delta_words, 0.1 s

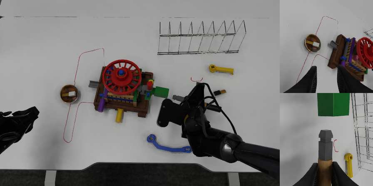R 145 746 311, 6 72 69, 22 -68 70, 16. L -285 641 234, 26 63 73, 82 -55 18, 26. Camera 853, -1 91 42, 100 1 0

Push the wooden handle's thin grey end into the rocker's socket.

R left 4 up 10 away 2 tipaway 3 ccw 2 close 16 L right 0 tipaway 0 close 1
